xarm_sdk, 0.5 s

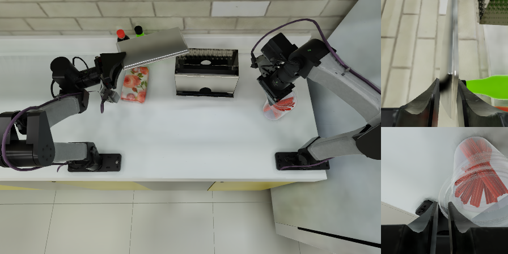R 186 -259 164, 11 10 -99, 58 -81 -1, 13. L 321 256 229, 33 -94 1, -2 -2 -100, 19. Camera -158 25 878, 33 0 -94, -1 -100 -1
right.set_servo_cartesian([186.4, -258.6, 164.3, -179.2, -8.6, 35.5])
right.set_gripper_position(126)
left.set_servo_cartesian([320.9, 255.5, 228.5, -89.5, -1.6, -160.8])
left.set_gripper_position(187)

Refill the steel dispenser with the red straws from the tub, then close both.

right.set_servo_cartesian([185.3, -259.5, 166.9, -179.7, -9.0, 36.0])
right.set_gripper_position(0)
left.set_gripper_position(0)
